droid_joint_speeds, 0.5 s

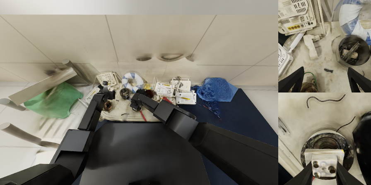R joints -27 -4 57 -48 -17 14 66, 473 53 68, 1 4 -100, 87 -49 -1, 33. L joints 1 -16 -5 85 15 -1 -41, 555 267 181, 70 -5 -71, -9 -100 -1, 69. Torso joints 322. Base. Camera 219 23 749, 51 1 -86, 0 -100 0

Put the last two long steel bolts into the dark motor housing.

[-0.05, -0.10, 0.04, 0.39, 0.04, 0.01, -0.23, 1.00, -0.06, 0.09, 0.11, 0.19, -0.09, 0.26, -0.15, 0.30, 0.000, 0.000, 0.000, 0.000]
